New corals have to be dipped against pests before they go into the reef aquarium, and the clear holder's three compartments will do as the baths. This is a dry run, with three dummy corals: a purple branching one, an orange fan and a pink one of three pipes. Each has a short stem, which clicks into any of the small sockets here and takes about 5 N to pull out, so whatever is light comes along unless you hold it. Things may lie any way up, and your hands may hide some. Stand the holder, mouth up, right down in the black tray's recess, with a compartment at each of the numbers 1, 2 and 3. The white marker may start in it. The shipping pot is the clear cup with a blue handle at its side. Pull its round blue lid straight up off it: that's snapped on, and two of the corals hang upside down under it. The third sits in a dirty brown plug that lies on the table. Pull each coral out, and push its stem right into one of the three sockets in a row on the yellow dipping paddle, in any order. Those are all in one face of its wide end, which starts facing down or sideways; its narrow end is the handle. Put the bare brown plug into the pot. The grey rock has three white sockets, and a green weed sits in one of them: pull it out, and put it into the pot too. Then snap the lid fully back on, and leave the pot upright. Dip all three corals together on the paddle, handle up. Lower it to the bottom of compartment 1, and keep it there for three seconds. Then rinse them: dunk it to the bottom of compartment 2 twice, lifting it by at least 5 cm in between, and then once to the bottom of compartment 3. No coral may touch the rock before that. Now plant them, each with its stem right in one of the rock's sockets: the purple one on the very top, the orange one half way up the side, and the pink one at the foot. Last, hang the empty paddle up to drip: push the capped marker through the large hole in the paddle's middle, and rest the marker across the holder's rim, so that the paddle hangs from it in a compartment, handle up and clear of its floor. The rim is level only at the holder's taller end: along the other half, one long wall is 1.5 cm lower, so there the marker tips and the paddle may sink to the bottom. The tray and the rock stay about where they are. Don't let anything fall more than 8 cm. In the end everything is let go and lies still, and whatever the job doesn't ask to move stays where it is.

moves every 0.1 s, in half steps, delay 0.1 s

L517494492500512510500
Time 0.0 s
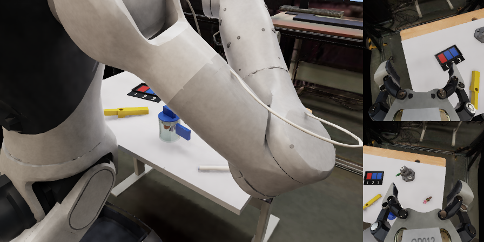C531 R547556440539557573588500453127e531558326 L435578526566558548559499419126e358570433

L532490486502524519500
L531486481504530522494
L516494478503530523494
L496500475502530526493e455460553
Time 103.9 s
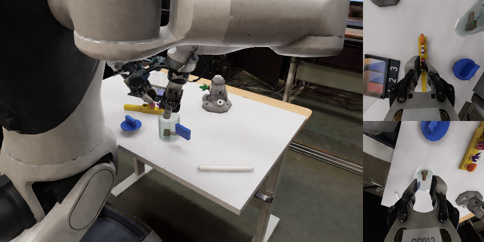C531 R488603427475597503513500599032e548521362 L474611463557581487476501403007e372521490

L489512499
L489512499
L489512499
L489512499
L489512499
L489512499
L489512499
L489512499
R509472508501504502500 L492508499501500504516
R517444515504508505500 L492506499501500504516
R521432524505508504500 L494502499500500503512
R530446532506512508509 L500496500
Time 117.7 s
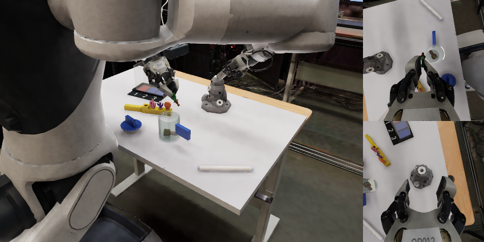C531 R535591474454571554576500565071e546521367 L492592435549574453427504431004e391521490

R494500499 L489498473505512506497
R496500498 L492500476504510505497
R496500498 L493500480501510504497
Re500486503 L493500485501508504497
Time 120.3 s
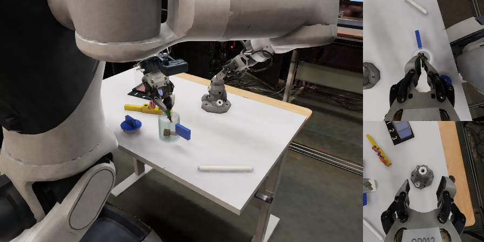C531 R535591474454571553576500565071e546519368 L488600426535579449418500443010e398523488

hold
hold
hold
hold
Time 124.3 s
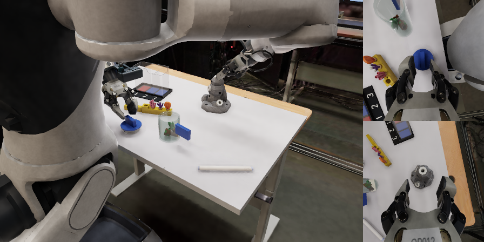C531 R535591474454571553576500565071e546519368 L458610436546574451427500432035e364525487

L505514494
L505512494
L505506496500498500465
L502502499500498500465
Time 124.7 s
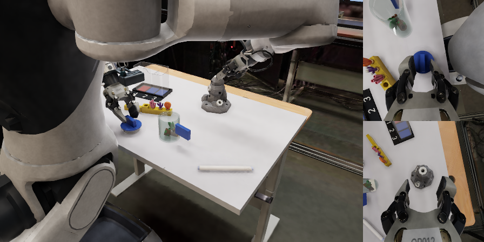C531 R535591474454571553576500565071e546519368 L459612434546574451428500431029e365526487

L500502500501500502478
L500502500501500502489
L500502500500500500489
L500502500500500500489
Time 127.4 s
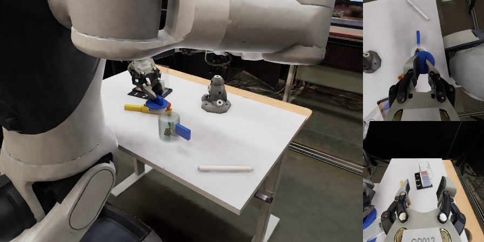C531 R495568483426526562564499577071e545526369 L482590428545575451427499432012e383524489

L525500493e522516493
L521500494e515516493
L518500494
L516500495
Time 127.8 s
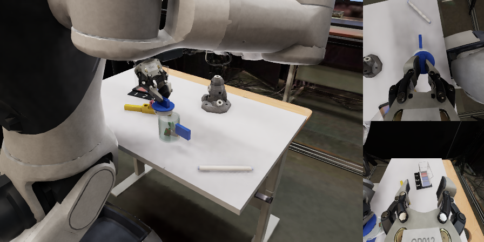C531 R495568483426526562564498577071e545526369 L487591426545575451427499432012e388526489

Re501486504 L515500496
Re501486504 L515500496
L513500497
L510498500
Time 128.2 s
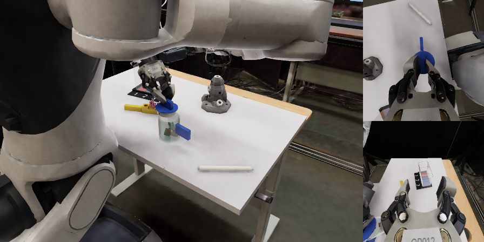C531 R495568483426526562564498577071e545525369 L489592425545575451427499432012e390527488

L506496501
L503496500
L503496500
L503496500
L503496500
L503496500
L502496499
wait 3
L502504496
L505508494500502500490
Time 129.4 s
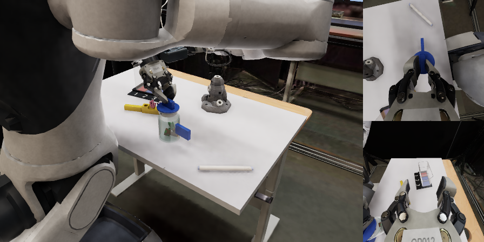C531 R495568483426526562564498577071e545525369 L490591425545575451427500432012e391528488

L504508492
L500512497
L499516498
L499514498
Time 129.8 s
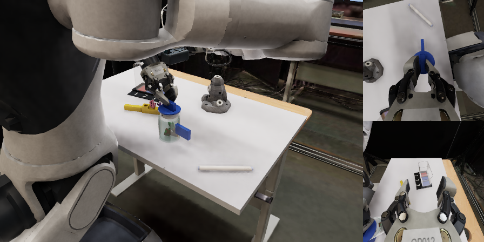C531 R495568483426526562564498577071e545525369 L491593425545574451426500433012e392528487

L498514497
L499514498
L497514500
L499508498
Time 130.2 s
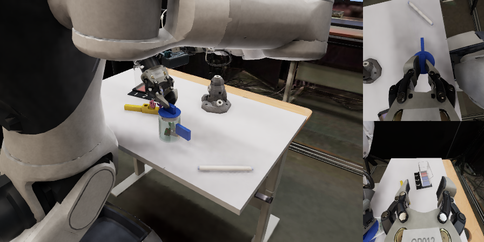C531 R495568483426526562564498577071e545525369 L491595425545575451426500432012e392529487

L499504498
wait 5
L499508498
L499514498
L497512500
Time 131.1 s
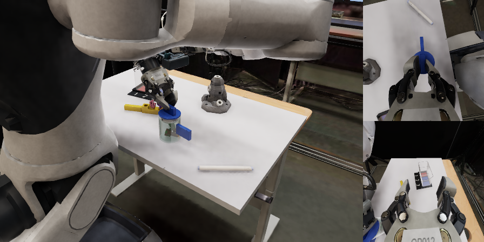C531 R495568483426526562564498577071e545525369 L491596424545574450426500433012e392530487

L496512501
L497512502
L497510502
L495512504
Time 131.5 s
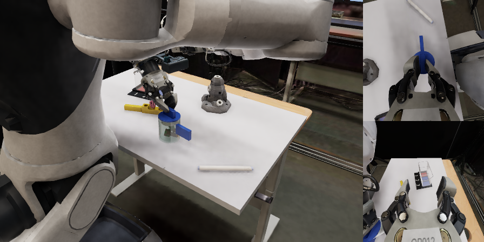C531 R495568483426526562564498577071e545525369 L490598424545574450426500433012e392531486

L494518505
L494518505
L492518506
L492518506
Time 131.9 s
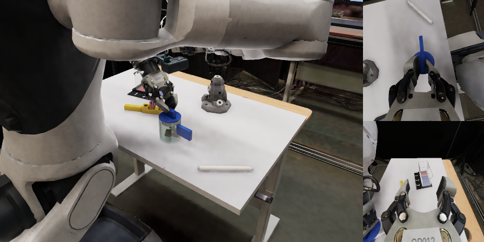C531 R495568483426526562564498577071e545525369 L491598424546573449426500433012e392531486

L492516506
L492516506
L492518506
L492518506
L492518509
L492518509
L492516506502500503525
L492516506502500503525
L494514505502498503519
L496510508502498503505
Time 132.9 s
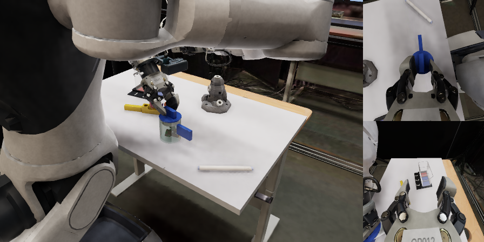C531 R495568483426526562564498577071e545525369 L490599424545573449425500433033e392531486

L495510506
L496510508
L496510508
L496510508
L496510508
L484490522
L472470536
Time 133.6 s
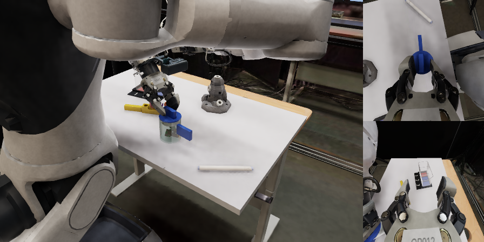C531 R495568483426526562564498577071e545525369 L489599424545574449425499433035e391531486

L463468551503492500500
L460476556502486499500
L464490545501486502500
L466502544501482502500
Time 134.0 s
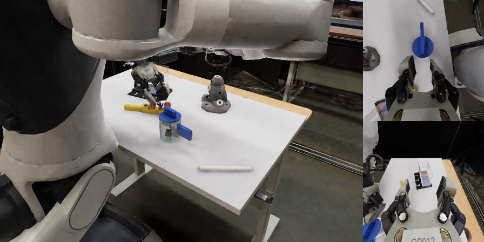C531 R495568483426526562564498577071e545525369 L482595434547575453430499429036e381527489

L461514548501478502500
L454522558502476503500e427506488
L470514533501486502500e454508490
L473512534500484500500
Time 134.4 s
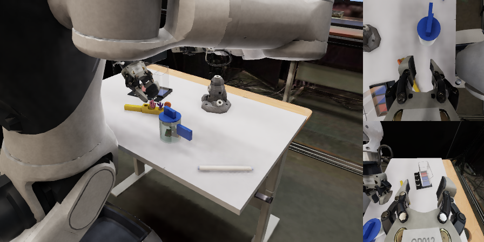C531 R495568483426526562564498577071e545525369 L475598443551576461440499420036e370526488

L466516544501480502500
L453524557502474503500
L472514532501484502500
L469516532501486502500
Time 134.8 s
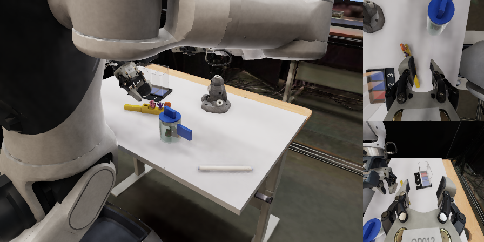C531 R495568483426526562564498577071e545525369 L468601452556577469452500412036e361525486

L463518544501480502500
L455524553501476504500
L470514533500486503500
L475510527501488502500
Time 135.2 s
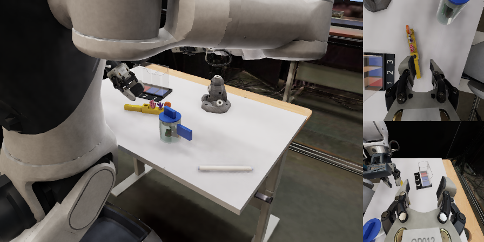C531 R495568483426526562564498577071e545525369 L462605460558578477463499407036e354523484

L478510527501488502500e475502487
L477512526501488502500e475502487
L483508523500490500500
L486506521501492502500
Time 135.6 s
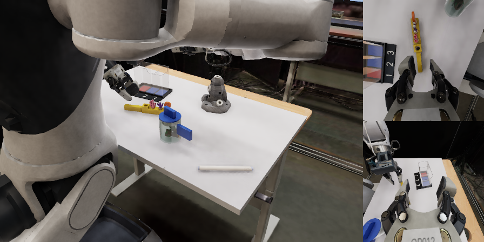C531 R495568483426526562564498577071e545525369 L457607464559579481470499404036e350523482

L489504519501492502500
L491504515500494500500
L491504515502494499500
L491504515
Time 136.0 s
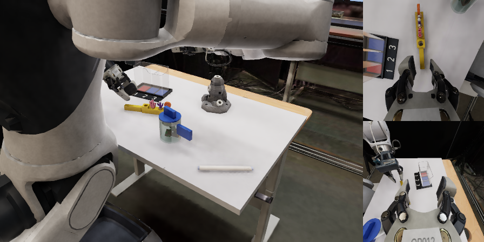C531 R495568483426526562564498577071e545525369 L455608467559579484475500403036e348522481

L490504513501494502500
L492502509
L496500505
hold
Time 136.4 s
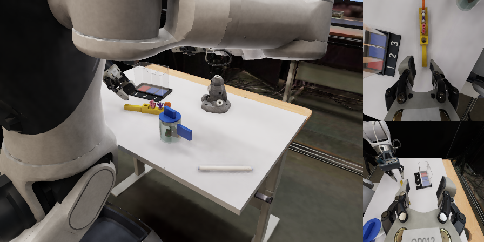C531 R495568483426526562564498577071e545525369 L454609469560579486478500403036e347522480

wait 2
L509514495
L518524491
L519528488
L512518493499498498500
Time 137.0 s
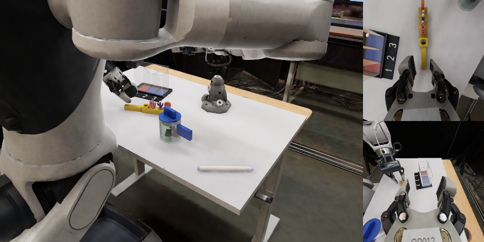C531 R495568483426526562564498577071e545525369 L456611468559579487478500402036e349523481

L510516497
L509516498
L509516498
L509514498
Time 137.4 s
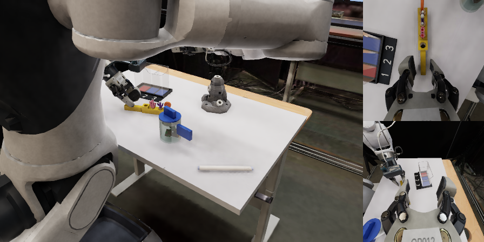C531 R495568483426526562564498577071e545525369 L459615467560579487479500402036e352527481

L508514497
L508512497
L506512498
L504508499500500500464
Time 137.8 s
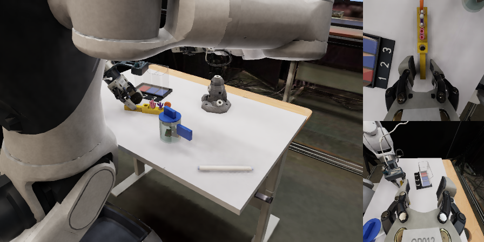C531 R495568483426526562564498577071e545525369 L460617467560579487479500402036e354528482

L501504502500500500464
L501502502500500500477
L498502501501500502487
L498502501501500502487
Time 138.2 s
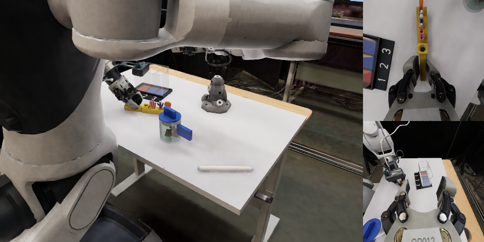C531 R495568483426526562564498577071e545525369 L461618466560579487479500402014e354529482

L498502501500500500487
hold
hold
hold
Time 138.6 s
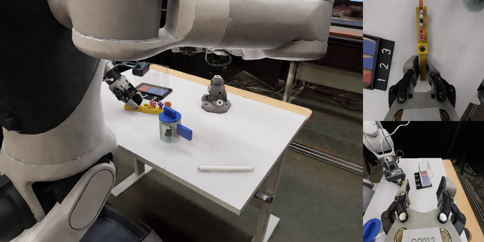C531 R495568483426526562564498577071e545525369 L461618466560579487479500402014e354529482

hold
L498458507505504504490
L497416515511508504490
L508408530521518504490
L508430540527524509490
L506442544529524511490
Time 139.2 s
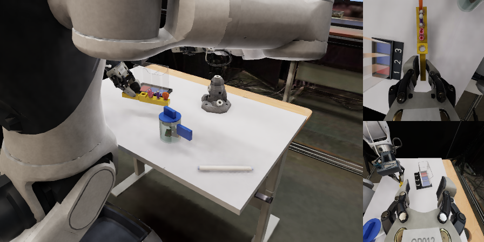C531 R495568483426526562564498577071e545525369 L459607469555582489472506404014e352523483

L506442544530524510490
L506444544530526510490
L506444544529526511490
L506444544529524511490e512488509
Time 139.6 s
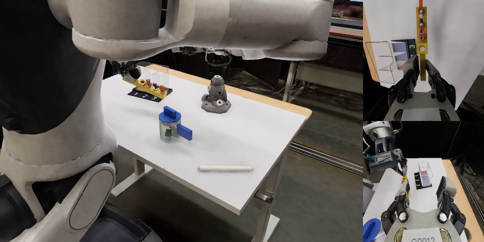C531 R495568483426526562564498577071e545525369 L458597479544590498452522415014e355518485

L506444544530524510490e510490507
L506444541529526508490
L506444541529526511490
L505444542529524511490
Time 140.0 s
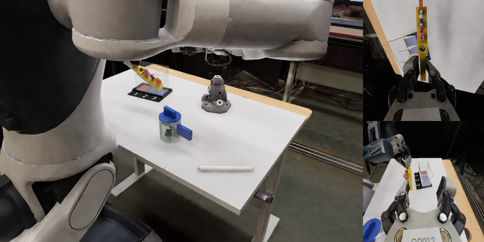C531 R495568483426526562564498577071e545525369 L457587488536593509435532431014e357515487

L506444544530524510490
L504444545530524510490
L505446542529526511490
L503446543529526511490
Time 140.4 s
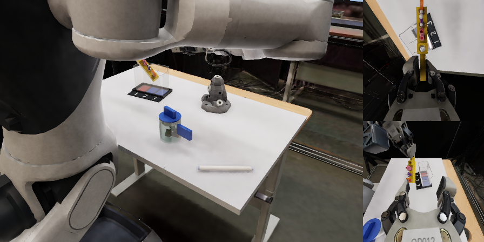C531 R495568483426526562564498577071e545525369 L457578496531592522421538452014e360510488

L503446543529524511490
L502446542530524512490
L503448540530524512490e512426503
L502456536529524511490
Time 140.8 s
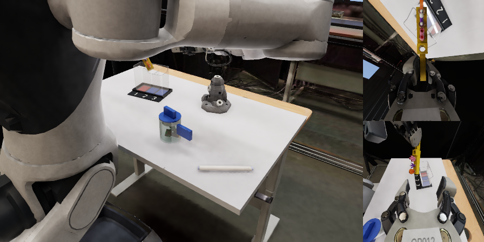C531 R495568483426526562564498577071e545525369 L457568505528589535411538475014e362504489

L499460538531524514490
L501470527529526515490e518420491
L503474523531526514490
L502486516530524512490
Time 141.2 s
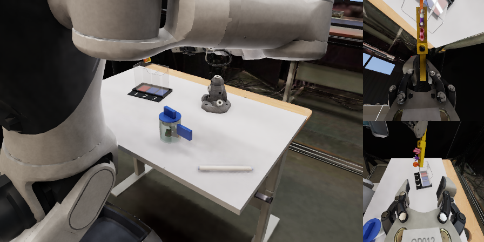C531 R495568483426526562564498577071e545525369 L457561512527583549405532499014e365489488

L505494509528526514490
L507502502527526515490e525464496
L507504502528524514490
L508506501528526514490
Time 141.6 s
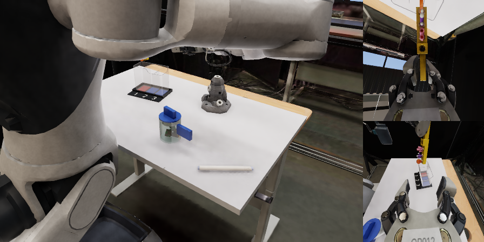C531 R495568483426526562564498577071e545525369 L458560515529575559404522519014e368483488

L507508500527526515490
L507508500527524515490e540462492
L507508500528524514490e547454489
L502500503520516510490
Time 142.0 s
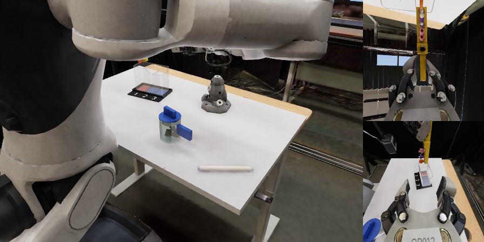C531 R495568483426526562564498577071e545525369 L460561516535564568409506541014e374478487

L497502500505504504490
hold
L503498498
L503498498
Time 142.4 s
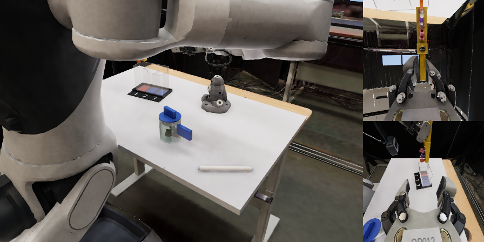C531 R495568483426526562564498577071e545525369 L460562516535562570411500545014e377476486

L503498498
L503496498
L503496498
L503496498
L503496498
L503496498
L502496499
L503498500
L503498500
hold
L500504497501502502490
L500508493
L498510491e527480492
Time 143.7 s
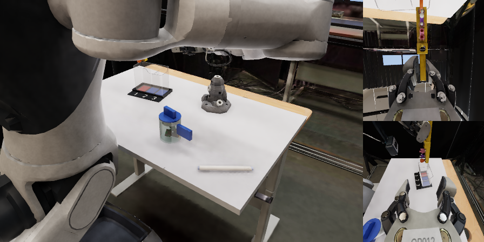C531 R495568483426526562564498577071e545525369 L460562516536561570411500545014e378475486

L498514494e534472489
L498510501
L498512504
L500512503e528482491
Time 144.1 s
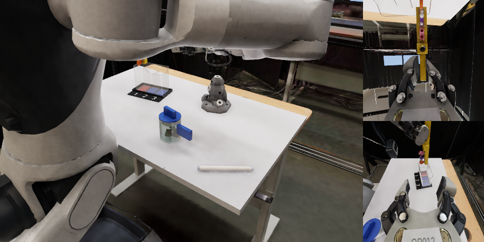C531 R495568483426526562564498577071e545525369 L460564514536561570411500546014e382472485

L498514501e537476486
L498508504
L498512504
L500514503e530492492
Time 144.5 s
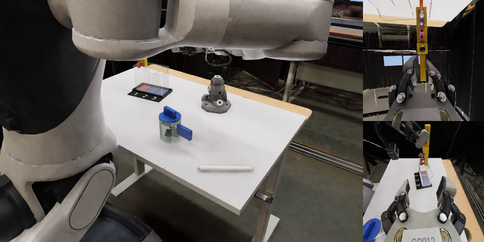C531 R495568483426526562564498577071e545525369 L460567514536561570411500546014e387470483

L498514501e533486490
L498510504
L498512504
L498514501
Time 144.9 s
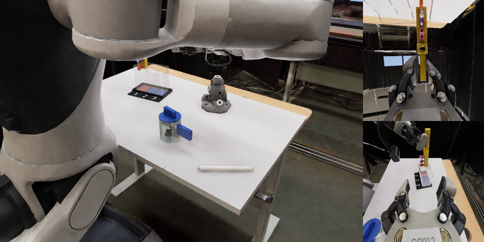C531 R495568483426526562564498577071e545525369 L460569514536561570411500546014e391468482

L500508500e516496495
Le515492493
L501498504
L501498504
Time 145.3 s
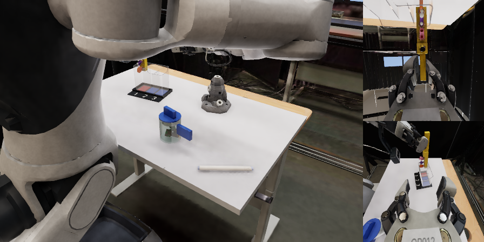C531 R495568483426526562564498577071e545525369 L460571514536562570411500546014e393469482

hold
hold
L498514501
L498530501
L497550500
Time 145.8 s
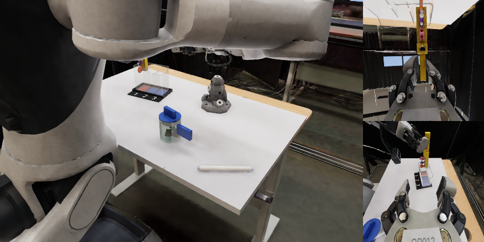C531 R495568483426526562564498577071e545525369 L460572515536561570411500546014e394470482

L499554498
L497552500
L497530500
L497524500
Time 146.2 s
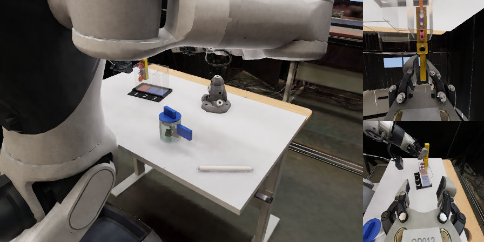C531 R495568483426526562564498577071e545525369 L460582515536561570411500546014e398476485

L500522500
L500526500
L500520500
L500518500
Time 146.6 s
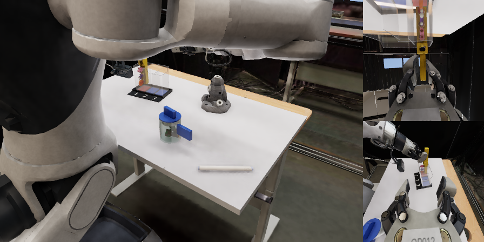C531 R495568483426526562564498577071e545525369 L460586515536561570411500546014e400480486

L500510500
L499510498
L499512498
L498516497
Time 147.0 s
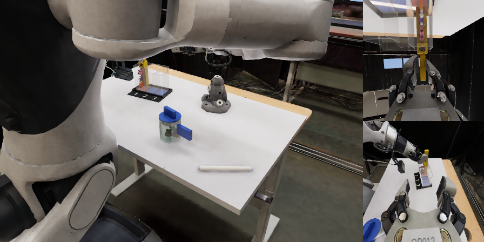C531 R495568483426526562564498577071e545525369 L460588514536561570411500546014e401481486

L499510498
L497506500
L496506498
L496506498
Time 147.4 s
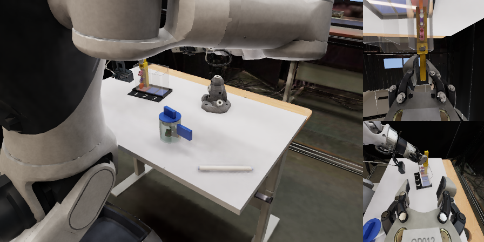C531 R495568483426526562564498577071e545525369 L460589515536561571411500546014e401483486

L496506498
L496506498
L496506498
L496506498
L496506498
L496506498
L496506498
L495506496
L495506496
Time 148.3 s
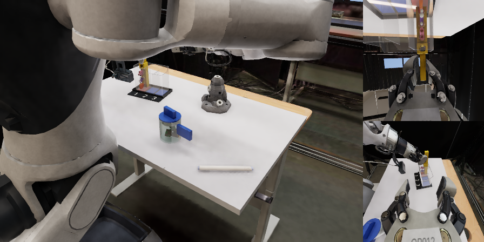C531 R495568483426526562564498577071e545525369 L461589515537561571411500546014e401483486

L496506498
L498506497
L495506496
L495506496
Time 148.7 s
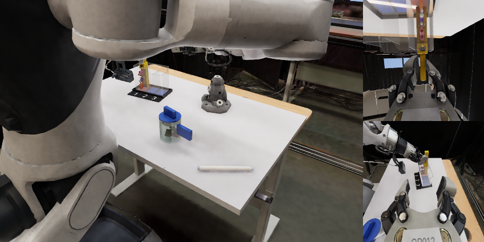C531 R495568483426526562564498577071e545525369 L461589515537561571411500546014e401483486

L495506496
L496506495
L496506495
L495506496
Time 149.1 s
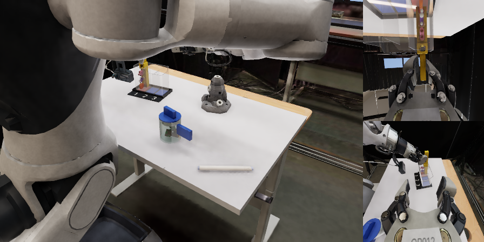C531 R495568483426526562564498577071e545525369 L461589515537561571411500546014e401483486

L495506496
L495506496
L496506495
L496506495
